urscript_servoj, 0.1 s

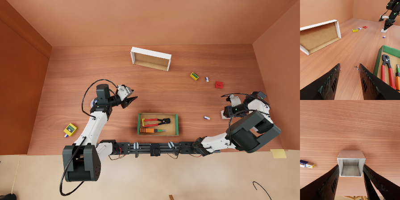R joints -48 102 63 -51 0 -49, 201 -477 38, 0 -1 -100, 1 -100 1, 51. L joints 0 74 34 -4 52 38, 303 119 146, 45 -78 -43, -87 -50 0, 44. Camera 39 25 878, 30 0 -95, -1 -100 0
servoj([-0.8381, 1.7807, 1.1034, -0.8880, 0.0003, -0.8612]) # right
rq_move(115) # right
servoj([-0.0083, 1.2933, 0.5937, -0.0692, 0.9095, 0.6561]) # left
rq_move(136) # left

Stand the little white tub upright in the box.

servoj([-0.8420, 1.7454, 1.1457, -0.9514, 0.0021, -0.8697]) # right
rq_move(226) # right
